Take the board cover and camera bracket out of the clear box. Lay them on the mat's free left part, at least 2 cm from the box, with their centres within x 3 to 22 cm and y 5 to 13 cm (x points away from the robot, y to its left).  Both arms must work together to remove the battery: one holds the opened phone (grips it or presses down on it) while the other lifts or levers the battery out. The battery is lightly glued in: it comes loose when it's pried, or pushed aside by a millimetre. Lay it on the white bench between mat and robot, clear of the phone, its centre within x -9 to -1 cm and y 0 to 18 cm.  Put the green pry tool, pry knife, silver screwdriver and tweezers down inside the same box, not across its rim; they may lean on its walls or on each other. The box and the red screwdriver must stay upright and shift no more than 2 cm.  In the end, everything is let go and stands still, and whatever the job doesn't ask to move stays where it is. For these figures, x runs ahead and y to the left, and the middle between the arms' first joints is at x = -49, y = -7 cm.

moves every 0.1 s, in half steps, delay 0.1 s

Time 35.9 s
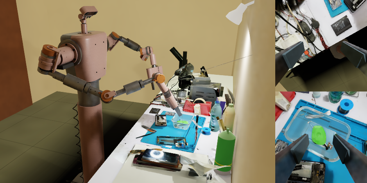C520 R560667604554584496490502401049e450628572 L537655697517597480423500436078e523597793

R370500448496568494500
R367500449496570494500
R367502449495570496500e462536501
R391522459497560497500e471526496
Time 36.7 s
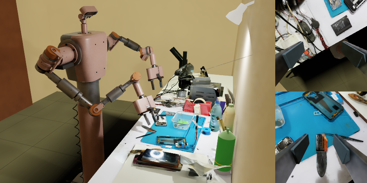C520 R520679588539581456424502435048e433645572 L537655697517597480423500436078e523597793

R496514498e503498488
hold
hold
hold
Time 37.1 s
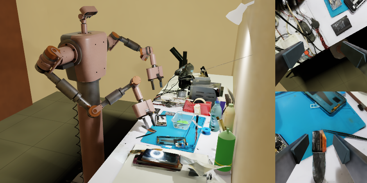C520 R520681587538581456424501435048e432647571 L537655697517597480423500436078e523597793

hold
R508516501
R515532505497498501500
R509532504
R502526501e504498486
R500514500500500500462e505496485
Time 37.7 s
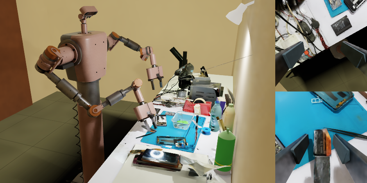C520 R522687589539581456424501435048e432646571 L537655697517597480423500436078e523597793

R500502500500498500462
R500502500500500500481
R500502500500500500481
R500502500500500500481
